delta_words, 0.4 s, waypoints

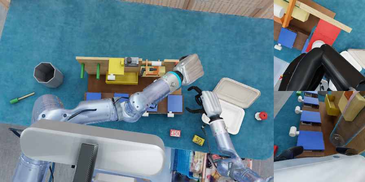R 222 986 137, -84 51 19, 10 -19 98, 70, tips -21 82 131, -34 136 146, -35 76 91, -47 74 74, -60 69 60. L 171 825 209, 1 100 0, 91 -1 40, 43, tips 10 91 125, 30 122 148, 31 83 91, 43 85 73, 56 79 58. Camera 1107, 0 98 17, 100 0 0

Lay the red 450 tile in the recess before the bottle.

R right 7 down 31 near 53 tipaway 6 ccw 6 tipright 22 open 7t500501500i500499500 L right 0 open 6t500500500i500500500
